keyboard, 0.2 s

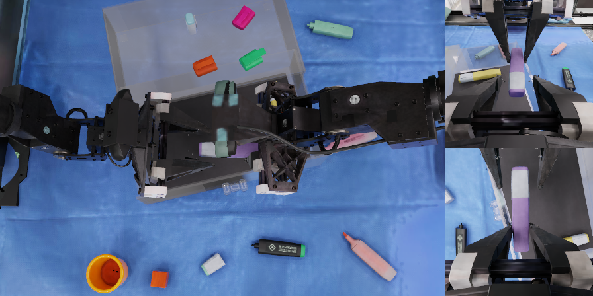R 23 655 156, -43 90 2, 1 -2 100, 22. L -43 650 157, 97 24 -2, -2 -1 -100, 43. Camera 782, -3 97 24, 100 3 0

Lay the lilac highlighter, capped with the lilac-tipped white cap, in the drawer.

R> x22 L> a14 r14 w10 i1 q1 j4
